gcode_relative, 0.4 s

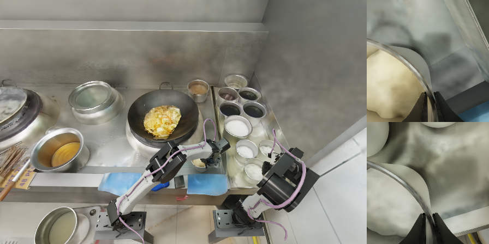R 203 -456 97, 27 -7 -96, -36 -93 -3, 6. L 298 -179 35, 22 -13 -97, -53 -85 -1, 5. Camera -128 -9 917, 64 -2 -77, -2 -100 1

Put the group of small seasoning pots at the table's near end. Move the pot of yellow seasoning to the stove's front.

T1 G91 G1 X-0.1 Y-0.2 Z0.4 A0.1 B0.2 C0.0 S0.0
T2 G91 G1 X0.0 Y-0.5 Z0.2 A0.0 B0.0 C0.0 S0.0
